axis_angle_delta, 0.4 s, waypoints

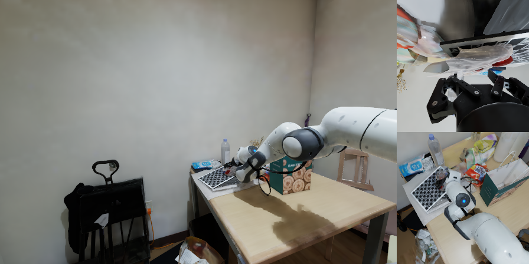R 862 -315 89, 77 -28 -57, 27 96 -11, 88. Camera 168 479 520, 80 -58 -15, -59 -81 -4

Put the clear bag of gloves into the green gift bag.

position: 0.9 -0.8 -1.1; rotation: -0.78 0.32 0.53 0.6
